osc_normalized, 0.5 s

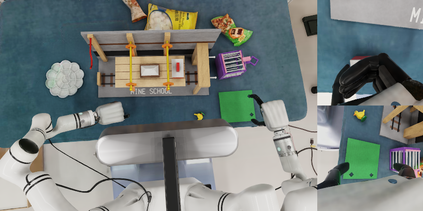R 293 -376 149, 34 39 -85, 91 8 40, 88, tips -2 79 137, -11 157 146, -18 70 92, -34 75 80, -51 77 69. L 334 177 27, 0 0 -100, 4 -100 0, 88, tips 2 78 136, 15 155 146, 20 69 88, 37 74 78, 53 78 69. Camera 193 3 1127, 15 -1 -99, -10 -100 0

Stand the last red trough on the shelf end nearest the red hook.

[0.000, 0.000, 0.000, 0.000, 0.000, 0.000, -0.80, 0.000, 0.000, 0.000, 0.000, 0.000, 0.000, 0.000, 0.000, 0.000, 0.000, 0.000, 0.000, 0.000, 0.000, 0.000, -0.004, 0.000, 0.006, -0.002, 0.002, 0.009, 0.51, -0.004, 0.036, -0.023, 0.006, -0.059, 0.009, 0.000, 0.000, 0.000, 0.000, 0.000, 0.000, 0.000, 0.000, 0.000]
